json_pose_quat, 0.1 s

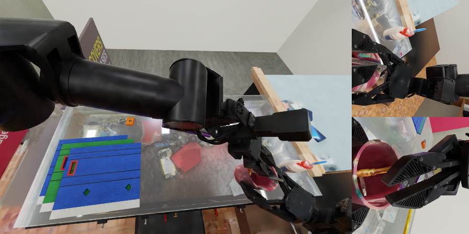R 200 -246 215, 72 60 -34, 64 -77 0, 85. L 196 -273 287, -41 -72 -56, -87 50 0, 20. Camera 164 26 656, 50 -10 -86, -8 -99 7
{"right": {"position": [0.200, -0.246, 0.215], "rotation": [0.196, -0.770, -0.281, -0.539], "gripper": 0.085}, "left": {"position": [0.196, -0.273, 0.287], "rotation": [0.404, 0.442, -0.766, 0.234], "gripper": 0.020}}

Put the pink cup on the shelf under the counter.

{"right": {"position": [0.200, -0.247, 0.215], "gripper": 0.063}, "left": {"position": [0.203, -0.258, 0.309], "gripper": 0.021}}
